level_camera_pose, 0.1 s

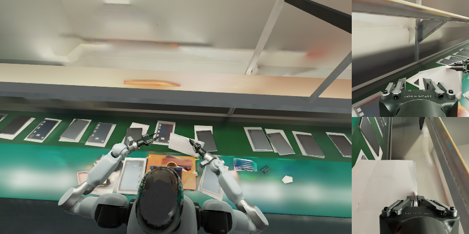R 137 1026 669, -61 5 79, 9 -99 14, 9. L -131 967 670, 76 23 61, 63 -1 -78, 40. Camera 1274, 2 74 67, 100 -2 0
R534756417439505579509401514009 L467742417576523561563499422040

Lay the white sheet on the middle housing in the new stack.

R520755422425509565504402517000 L474744420582533546547505412040
